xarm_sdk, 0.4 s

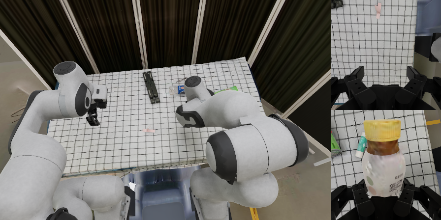R 375 -243 146, -2 -22 -98, -99 17 -2, 57. L 337 257 321, 1 0 -100, -100 -1 -1, 85. Camera -109 -39 1114, 49 -2 -87, -7 -100 -2
right.set_servo_cartesian([375.2, -243.1, 146.3, -179.1, -12.5, -100.0])
right.set_gripper_position(567)
left.set_servo_cartesian([336.6, 256.6, 321.3, -179.3, -0.1, -89.5])
left.set_gripper_position(849)

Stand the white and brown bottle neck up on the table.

right.set_servo_cartesian([417.0, -259.0, 177.5, -175.4, -34.0, -95.4])
right.set_gripper_position(173)
